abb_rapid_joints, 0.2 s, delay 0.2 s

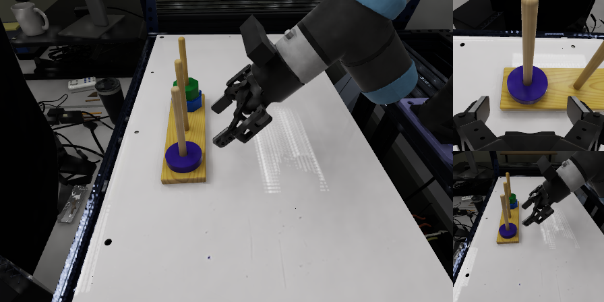R joints -184 -72 133 -197 -87 -3, 573 109 107, 71 1 -71, 1 -100 0, 83. Camera 579 467 411, -4 -69 -72, -100 6 0
MoveAbsJ [-183.9,-71.8,133.3,-196.6,-86.8,-3.3], vmax, fine, tool0;
g_MoveTo 82.7;

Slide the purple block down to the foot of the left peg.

Stop;
